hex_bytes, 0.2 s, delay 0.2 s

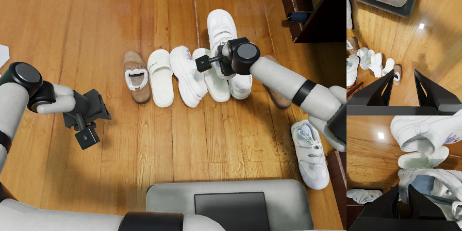R 192 772 489, 9 99 10, -18 -8 98, 19. L -195 683 272, 33 94 1, -88 31 -37, 47. Camera 977, 1 92 39, 100 -1 0

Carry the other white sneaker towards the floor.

7FF801804800800800FFF800800800800800800768
